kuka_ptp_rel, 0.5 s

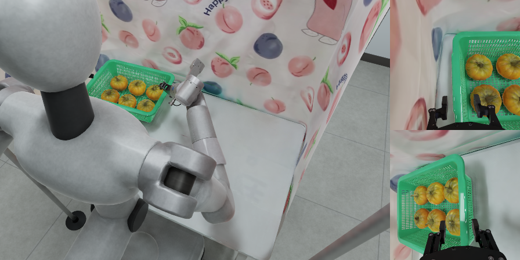R joints 23 9 -35 -97 99 41 -53, 468 79 157, 45 60 -66, 9 -77 -64, 44. L joints 18 37 -25 -115 -50 63 6, 413 436 158, 69 4 -72, 11 -99 5, 43. Camera -207 -351 960, 54 25 -80, 41 -91 0

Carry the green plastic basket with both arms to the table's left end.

R: PTP_REL {A1 0.48, A2 1.03, A3 -0.67, A4 -0.30, A5 0.97, A6 -0.81, A7 0.10}
R: GRIP(44.3)
L: PTP_REL {A1 0.24, A2 0.03, A3 -0.11, A4 -0.19, A5 -0.60, A6 -0.08, A7 0.35}
L: GRIP(44.4)
